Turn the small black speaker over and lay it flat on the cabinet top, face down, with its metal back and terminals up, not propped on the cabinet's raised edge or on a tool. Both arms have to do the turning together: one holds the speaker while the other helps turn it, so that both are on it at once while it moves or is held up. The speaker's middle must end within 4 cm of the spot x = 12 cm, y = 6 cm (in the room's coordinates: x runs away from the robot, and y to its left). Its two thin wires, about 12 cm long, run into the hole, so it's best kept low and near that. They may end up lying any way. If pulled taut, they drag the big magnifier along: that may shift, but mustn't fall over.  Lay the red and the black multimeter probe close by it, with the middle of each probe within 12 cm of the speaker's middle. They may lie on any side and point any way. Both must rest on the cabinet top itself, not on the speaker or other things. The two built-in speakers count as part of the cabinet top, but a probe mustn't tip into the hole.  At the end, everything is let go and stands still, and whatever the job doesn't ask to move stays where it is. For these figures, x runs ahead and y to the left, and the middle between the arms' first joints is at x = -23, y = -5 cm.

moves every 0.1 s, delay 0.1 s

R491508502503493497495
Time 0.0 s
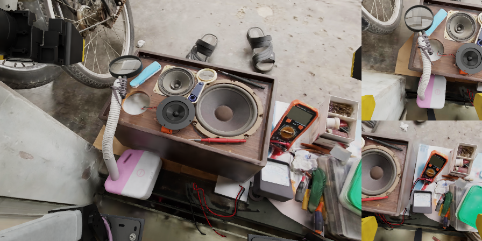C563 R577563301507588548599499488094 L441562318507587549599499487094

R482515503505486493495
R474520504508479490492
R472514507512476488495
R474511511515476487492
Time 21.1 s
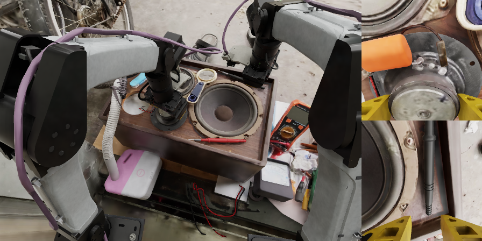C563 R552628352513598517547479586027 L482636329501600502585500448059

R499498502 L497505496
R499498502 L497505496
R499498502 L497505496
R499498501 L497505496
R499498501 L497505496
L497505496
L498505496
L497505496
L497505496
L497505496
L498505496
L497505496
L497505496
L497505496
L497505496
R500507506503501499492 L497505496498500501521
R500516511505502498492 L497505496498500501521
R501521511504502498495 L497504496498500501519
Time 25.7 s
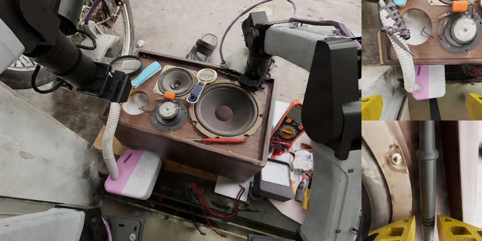C563 R552640356514597522548474584020 L453593318508597525595500470079

R502503499 L501488497504503498500
R502503499 L502490498504503498500
R501503499 L503490498504503498500
R501503499 L502490499504503499500
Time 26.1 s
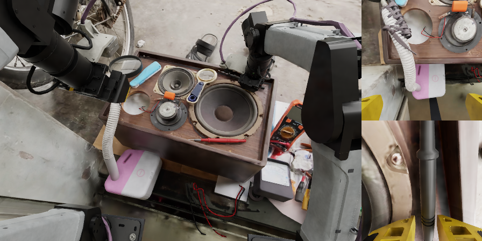C563 R552640356514597522548474584020 L452592318508597525595500470079

R501503499 L503490499504503499500
R501503499 L502491499504502499500
R501503499 L502493500503501499500
R501503499 L501496500
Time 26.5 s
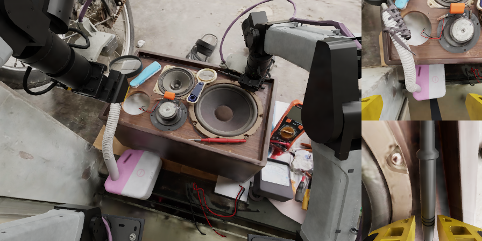C563 R552640356514597522548474584020 L453590317509596528595500468079

R501503499 L501499501
R501503499
R501503499499500500486
R501503499499500500486
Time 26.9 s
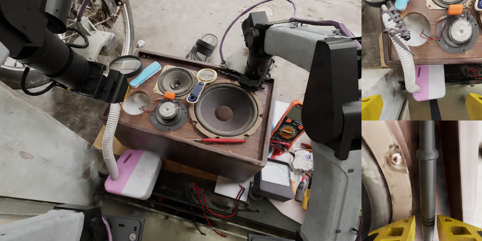C563 R552640356514597522548474584013 L453590317509596528595500468079

R501503499499500500494
R501503499
R501503499
R501502499
R500496498
R499491496
R499485495492500504490
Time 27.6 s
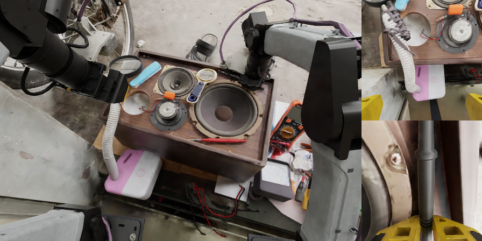C563 R552640356514597522548474584011 L453590317509596528595500468079

R498479495486500508490
R498473496481500512490
R497471491478500514490
R484474483485500511490
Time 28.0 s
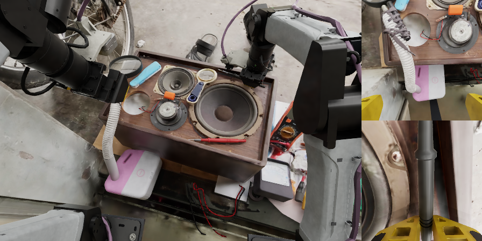C563 R552637356508600504548492587011 L453590317509596528595500468079

R472478474491501508490
R470481474496501505490
R475476483500523504490
R481469496505545503490
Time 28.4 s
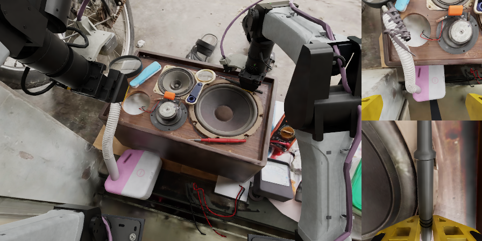C563 R548639350505600493553503585011 L453590317510595528595500468079

R489470500506564502490
R493471500505573502490
R482471493506563501490
R475470496509553499490
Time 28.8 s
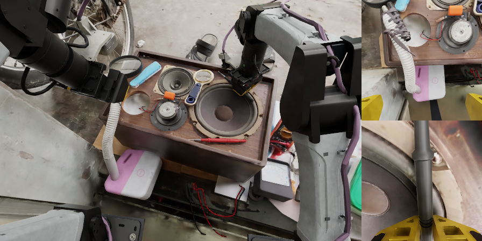C563 R542638344500599485589506545011 L453590317510595528595500468079

R481471503513540498490
R476472504513534498490
R470472500513531498490
R473471501512525499490
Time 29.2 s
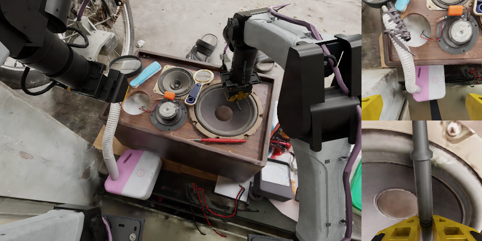C563 R535638339501599487599501512011 L453590317510595528595500468079

R469472498512524499490
R465473493510524500490
R470475492508521500490
R466477489508521501490
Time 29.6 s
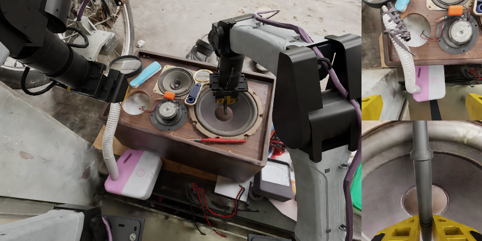C563 R525638335502600490600497491011 L453590317510595528595500468079

R464478488508523501490
R470477489507521501490
R467477490508521502490
R469478491508521502490
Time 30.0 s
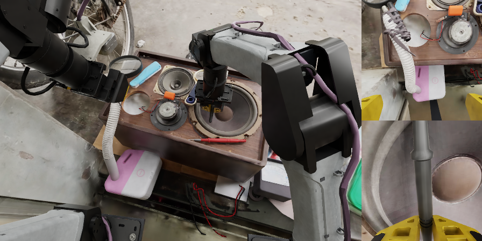C563 R515639329503600491596495473011 L453590317510595528595500468079

R471478490507520502490
R477477495507515502490
R480477497507513502490
R483476497506512502490
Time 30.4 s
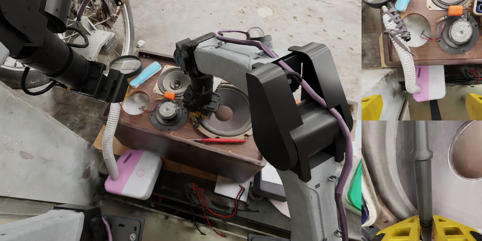C563 R508640325503600492591494459011 L453590317510595528595500468079

R484477497506511502490
R484477496506509502490
R485477496506508503490
R487478497505507503490
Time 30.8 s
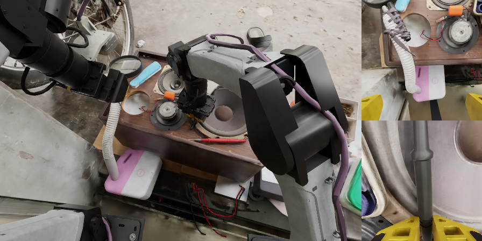C563 R505640324503600493586494450011 L453590317509595528595500468079

R487478497505506503490
R487478497505505503490
R487479497505505503490
R490479498504503503490
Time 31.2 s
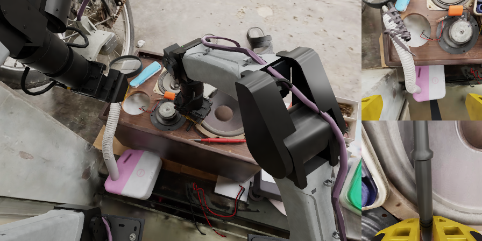C563 R503640322503600494583494445011 L453590317509595528595500468079

R492479499504502503490
R493479500504501503490
R494479500504500503490
R494479500504499503490
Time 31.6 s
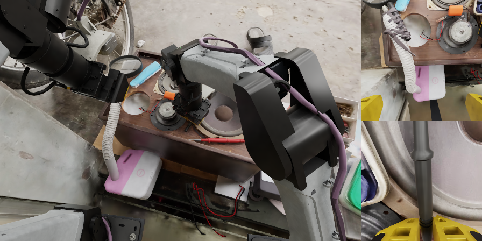C563 R502640322503600494582494443011 L453590317509595528595500468079

R494479500504499503490
R494480501504499503490
R496484501503500502490
R499492500
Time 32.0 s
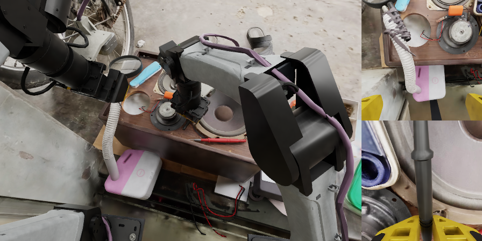C563 R500634323500600498583499444011 L453590317509595528595500468079

hold
R501502499
R501502499
hold
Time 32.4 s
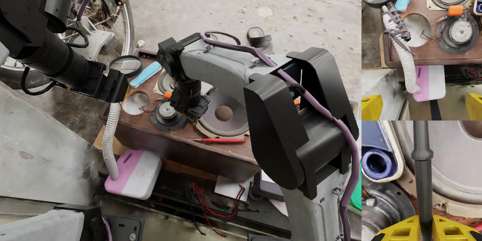C563 R500634322500600498583499444011 L453590317509595528595500468079

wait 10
R500507501500498500490
R500513500500496500490
R500518500500496500490
R500522500499496500490
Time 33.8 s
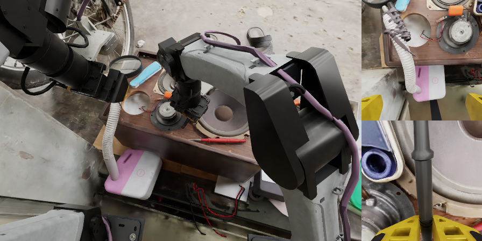C563 R500634323500600499583499444011 L453590317509595528595500468079

R501521498499497499490
R501518498
R502512498
R501509498
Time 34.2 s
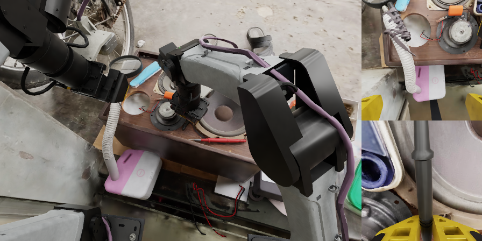C563 R500638323500600498583499445011 L453590317509595528595500468079

R502508498
R502508497
R502508497499498499514
R502507498499498499507
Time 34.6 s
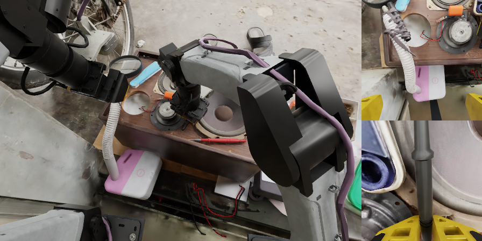C563 R500639323500600498584499445012 L453590317509595528595500468079

R501505499499498500505
R501503499
R501502499
hold
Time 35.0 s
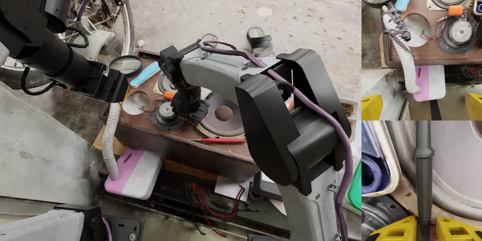C563 R500640322500600498585498447018 L453590317509595528595500468079

hold
R500496500
R500492500
R500481500498501500500
R500469499497501500500
R506465496496493501510
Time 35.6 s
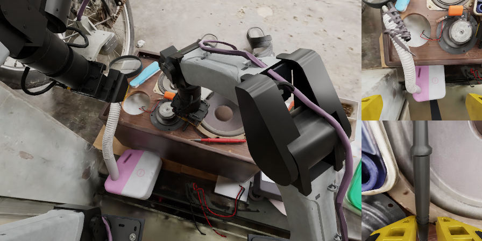C563 R500637322501600496585498447018 L453590317509595528595500468079

R514468489495485501510
R528477478493478501506
R537477474494475502500
R529477480497481502500
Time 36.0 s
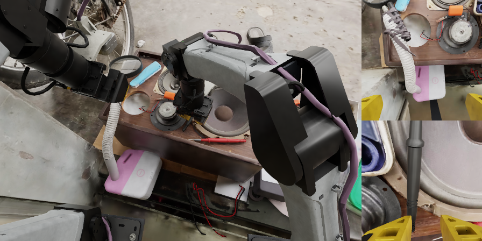C563 R506634317502599489592494462027 L453590317509595528595500468079

R514478491500465505500
R502482499502449507500
R499485499502434508500
R499486499502426509500
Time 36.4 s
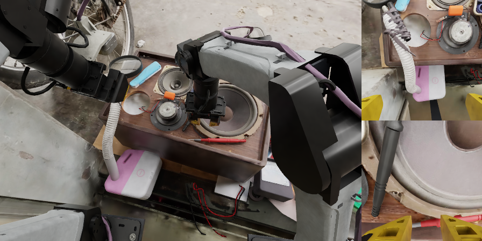C563 R511632316502599487600498500027 L453590317509595528595500468079

R499485499502423509500
R499485499502421509500
R499485499502420509500
R499485499502419509500
